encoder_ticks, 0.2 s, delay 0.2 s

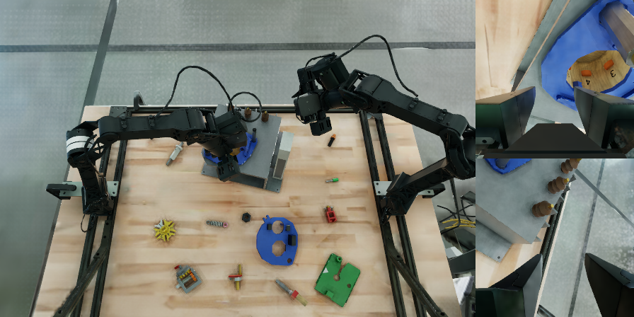R joints -38 83 73 -39 0 -65, 246 -148 234, 40 53 -75, 75 27 60, 35. L joints 16 107 87 -50 0 0, 118 47 140, 10 -36 -93, 96 27 0, 41. Camera -310 19 1023, 43 1 -90, 0 -100 -1
1621,2995,2884,1604,2045,1305,35,2230,3263,3039,1483,2042,2051,41

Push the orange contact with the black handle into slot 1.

1452,3124,2895,1471,1976,948,34,2230,3264,3039,1483,2042,2051,40
